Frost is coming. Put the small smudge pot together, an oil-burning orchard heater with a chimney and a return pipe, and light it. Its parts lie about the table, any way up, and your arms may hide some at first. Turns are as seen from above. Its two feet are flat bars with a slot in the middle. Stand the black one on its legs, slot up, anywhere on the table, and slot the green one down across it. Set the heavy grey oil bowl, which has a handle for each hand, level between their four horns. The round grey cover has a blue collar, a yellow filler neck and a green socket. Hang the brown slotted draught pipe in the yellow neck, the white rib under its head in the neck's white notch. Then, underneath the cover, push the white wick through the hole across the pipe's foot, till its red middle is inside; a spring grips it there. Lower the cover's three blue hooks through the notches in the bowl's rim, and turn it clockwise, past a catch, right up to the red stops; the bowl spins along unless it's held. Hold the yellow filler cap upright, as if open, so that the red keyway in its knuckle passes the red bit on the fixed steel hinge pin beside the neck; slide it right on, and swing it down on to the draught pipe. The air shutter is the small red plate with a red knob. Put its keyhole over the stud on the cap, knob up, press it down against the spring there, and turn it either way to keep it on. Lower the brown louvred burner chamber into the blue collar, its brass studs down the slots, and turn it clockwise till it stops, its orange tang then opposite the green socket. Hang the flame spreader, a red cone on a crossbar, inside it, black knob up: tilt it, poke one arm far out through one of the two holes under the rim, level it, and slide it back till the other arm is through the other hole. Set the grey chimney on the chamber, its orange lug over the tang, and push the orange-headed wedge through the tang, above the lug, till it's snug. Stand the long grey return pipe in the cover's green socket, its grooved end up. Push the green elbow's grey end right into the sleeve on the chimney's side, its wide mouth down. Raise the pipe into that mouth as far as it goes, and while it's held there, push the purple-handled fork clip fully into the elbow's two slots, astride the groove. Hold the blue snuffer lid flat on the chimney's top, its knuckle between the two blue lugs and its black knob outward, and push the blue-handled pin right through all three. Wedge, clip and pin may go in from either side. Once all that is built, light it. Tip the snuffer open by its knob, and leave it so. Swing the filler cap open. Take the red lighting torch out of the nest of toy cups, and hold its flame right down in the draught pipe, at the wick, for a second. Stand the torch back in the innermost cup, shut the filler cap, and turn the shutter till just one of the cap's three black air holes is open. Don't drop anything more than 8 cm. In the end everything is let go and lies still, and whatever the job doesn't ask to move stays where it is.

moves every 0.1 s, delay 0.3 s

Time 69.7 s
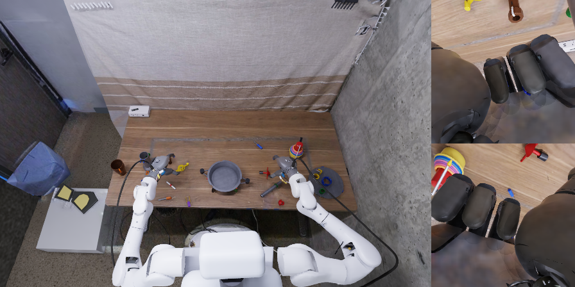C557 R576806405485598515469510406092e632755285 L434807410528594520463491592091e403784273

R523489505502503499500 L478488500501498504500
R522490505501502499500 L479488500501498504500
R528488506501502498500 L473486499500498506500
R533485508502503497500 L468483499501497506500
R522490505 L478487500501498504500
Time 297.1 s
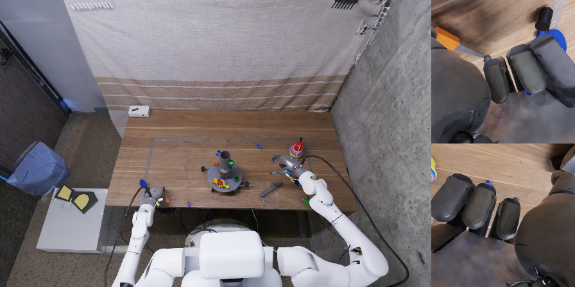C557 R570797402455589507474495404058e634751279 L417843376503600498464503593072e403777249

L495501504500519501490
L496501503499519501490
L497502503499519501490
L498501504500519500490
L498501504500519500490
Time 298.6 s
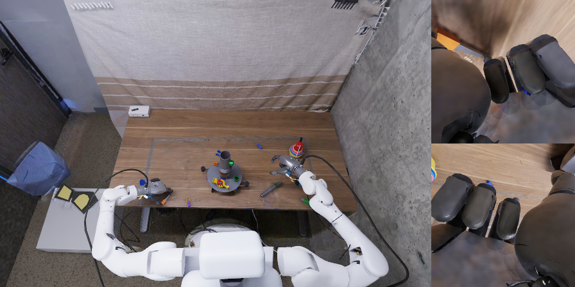C557 R570797402455589507474495404058e634751279 L417846378499600497555503583072e389763292

hold
hold
hold
hold
hold
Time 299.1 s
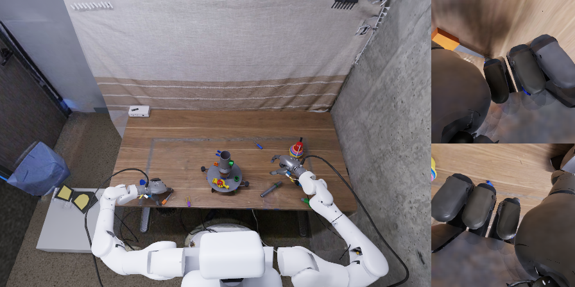C557 R570797402455589507474495404058e634751279 L417846378499600496556504583085e388761293

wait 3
L500485500501498499491
L500471500501496498491
L496476497501490497483
L494489494501484496487
L494502487499482495487
L495505485499482495492
L496505486499482495489e504510455
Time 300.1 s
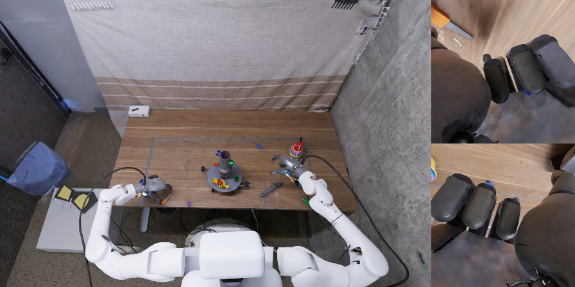C557 R570797402455589507474495404058e634751279 L418837380505600499546498589067e385757286

L497504487500482494491e508516454
L498501491501480492492
L497499492501480493495
L498500491501481494500
L498500491501481493500
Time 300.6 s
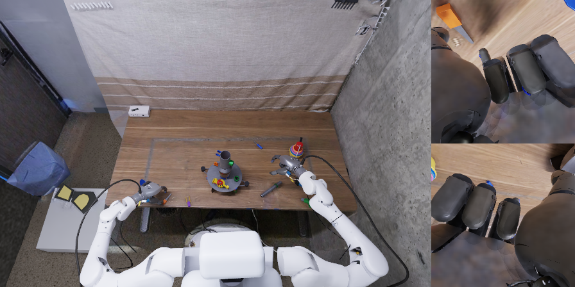C557 R570797402455589507474495404058e634751279 L416838376515599503514495599045e386759266

L499499492502481493500
L499500492502481493500
L499499493501481493500
L499499493501481493500
L500498494502482493500
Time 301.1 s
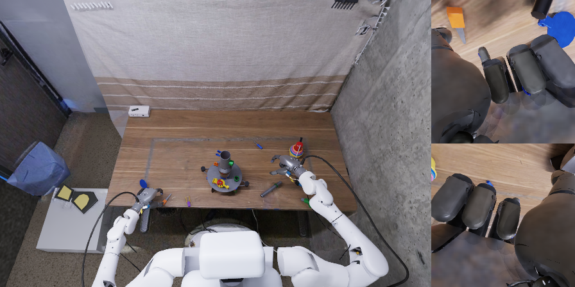C557 R570797402455589507474495404058e634751279 L414838373524596513478493597041e395765247

L500499494502482493500
L500500493501481494500
L501500493501481493500
L502499494502482493500
L501499494502482493500
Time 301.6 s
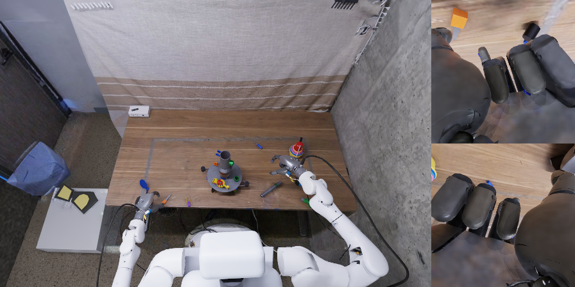C557 R570797402455589507474495404058e634751279 L413838370529593524446495584041e407771234

L502499497501489496500
L503500499500497499500
hold
hold
hold
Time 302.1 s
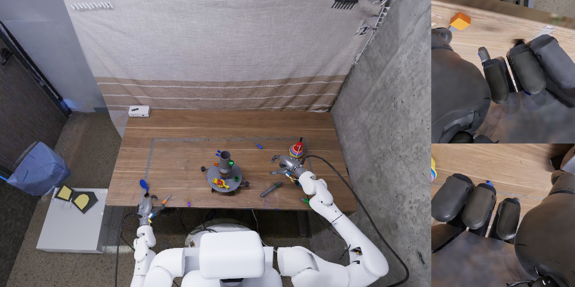C557 R570797402455589507474495404058e634751279 L413838367530589534425500567041e420776228

L504508504500497500500
L507517507500494500500
L510519508501494499493
L510517508501495499493
L507514506
L505511505
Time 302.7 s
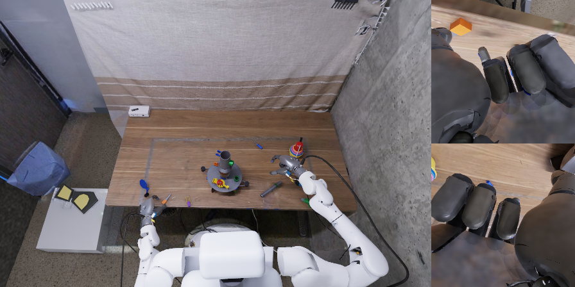C557 R570797402455589507474495404058e634751279 L414842369527589536422499563039e422779230

L501506503500500500468
L501502502500500500467
L500501501500500500490
L500501500500500500490
L500501500500500500490
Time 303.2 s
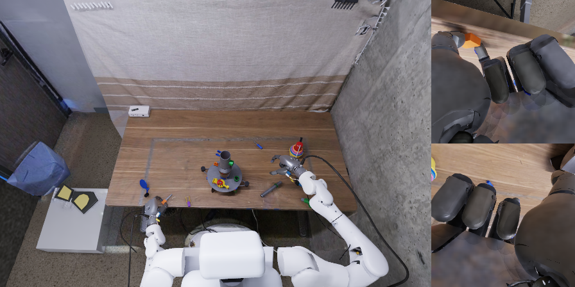C557 R570797402455589507474495404058e634751279 L417847371527589537420499560013e425783232

L500493500
L500486500
L499480500
L498479500
L498487500
L498494500
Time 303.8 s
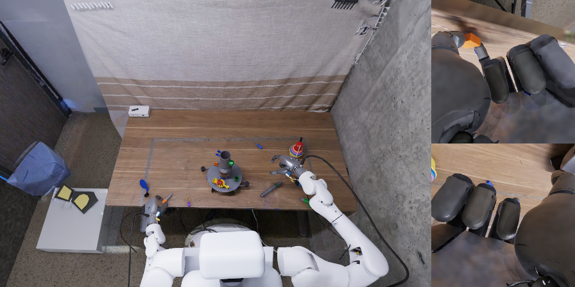C557 R570797402455589507474495404059e634751279 L417844371527589537420500560013e425782232

L498499499
L498499500
L498498500
L499498500
hold
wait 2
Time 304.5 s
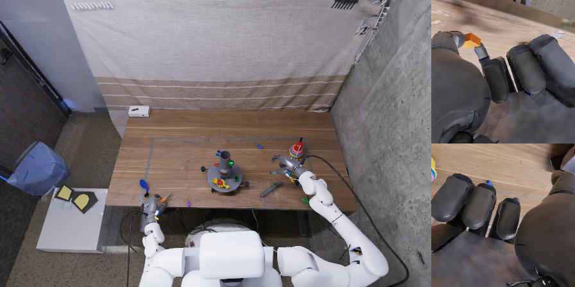C557 R570797402455589507474495404059e634751279 L417840371527589537420499560013e424781231

Le486494502
Le473488505
L502501499e468485508
L502502499e467483510
L501502499e464481513
Le466481514
